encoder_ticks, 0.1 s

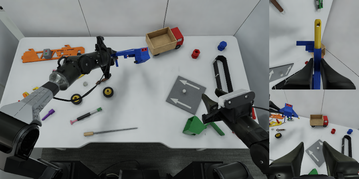R joints 16 36 -34 8 32 -12, 225 -228 295, 82 31 -48, 36 -93 2, 39. L joints -21 98 -69 -23 19 -95, 435 97 203, 62 -39 -68, 77 16 62, 14. Camera 2 -3 847, 40 2 -92, 1 -100 -2
2231,2459,1664,2137,2408,1913,39,1806,3168,1261,1791,2262,970,14

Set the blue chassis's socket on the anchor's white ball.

2329,2474,1711,2222,2252,1837,38,1800,3161,1195,1649,2379,999,0
